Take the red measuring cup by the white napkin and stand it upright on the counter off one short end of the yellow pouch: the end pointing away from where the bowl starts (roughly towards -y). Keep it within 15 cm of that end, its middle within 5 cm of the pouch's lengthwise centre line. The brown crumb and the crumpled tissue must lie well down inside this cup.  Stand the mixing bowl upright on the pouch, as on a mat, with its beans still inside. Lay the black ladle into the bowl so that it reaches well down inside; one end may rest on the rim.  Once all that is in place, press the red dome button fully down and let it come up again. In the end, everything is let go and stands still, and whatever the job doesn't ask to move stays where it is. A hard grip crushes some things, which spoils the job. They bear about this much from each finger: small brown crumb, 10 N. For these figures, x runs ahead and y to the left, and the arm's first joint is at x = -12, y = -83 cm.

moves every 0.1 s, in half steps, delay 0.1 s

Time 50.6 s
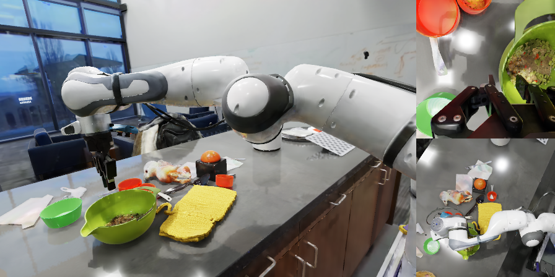C515 R419574402506600494568491427039e523517359

R500498496
R502498495
R502498495
R501498497e497498493
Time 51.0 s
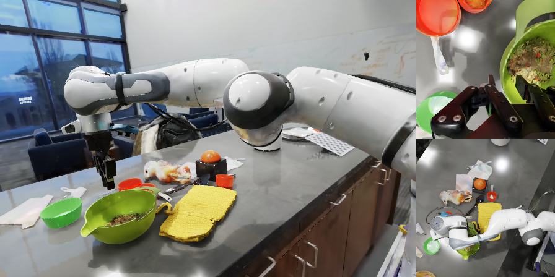C515 R418574402505600493568491427039e524517360

Re497498493
hold
hold
hold
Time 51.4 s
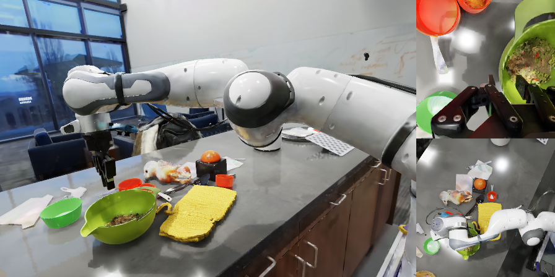C515 R419574402506600494568491427039e523517360

hold
R498500496
R498500495
R498500496
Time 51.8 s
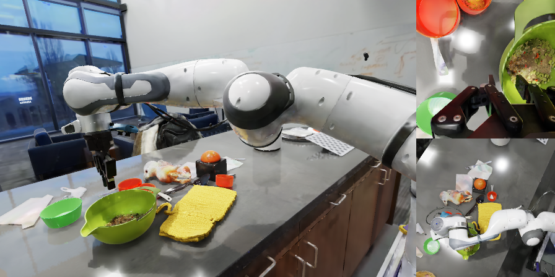C515 R419574402506600494568491427039e523517360

hold
hold
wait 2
R500514500
R499530498
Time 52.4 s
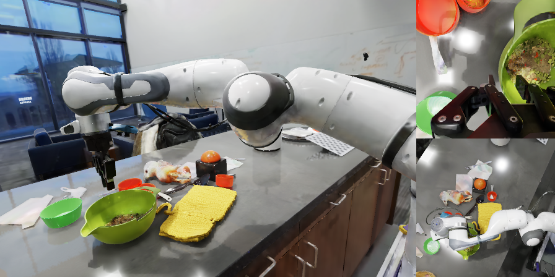C515 R418574402506600493568491427039e523517360

R503544497
R506550495
R510546493
R511540491
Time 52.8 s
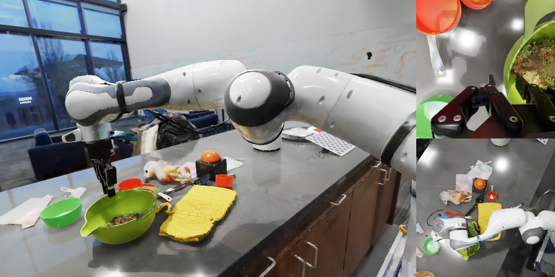C515 R418581402505600494569492428039e525516362

R510528487
R507520486
R505508487
R503498488
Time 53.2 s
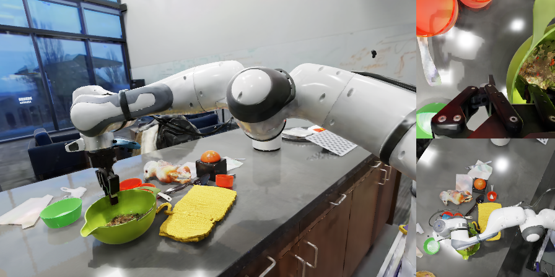C515 R419587402506600494569491429039e526515364

R502492490
R502490490
R502492490500502500462
R502492490500502500462
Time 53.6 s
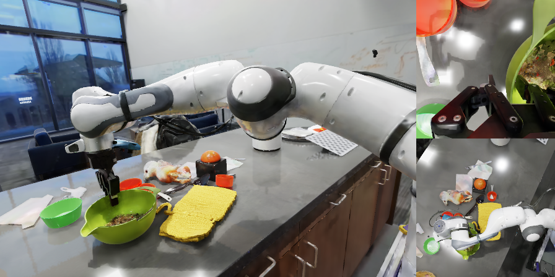C515 R419587402506600494569491428037e527514364

R503494492500502500465
R502498495500500500475
R503502497500500500486
R503504501502500499495
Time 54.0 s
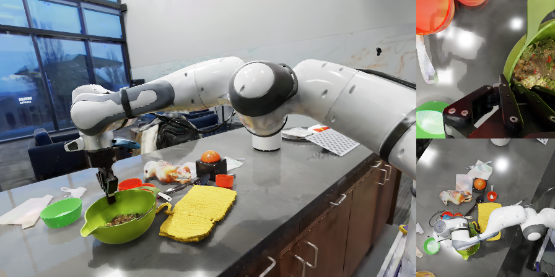C515 R419586401506600493569491428005e527512365

R503504501502500499495
R501504502502500499495
hold
R501504502
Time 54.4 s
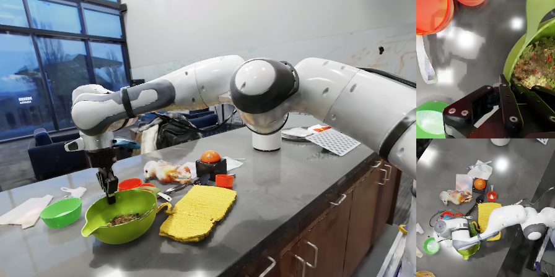C515 R419586401505600493569491428005e528511365

R501504502
R501504502
R501484502
R501466502
R509436505
R516406506
R540394511
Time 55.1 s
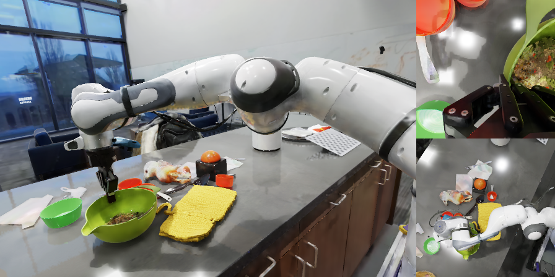C515 R419584401505600494569492428005e529510366

R562394516
R598420522
R624446528
R642470529
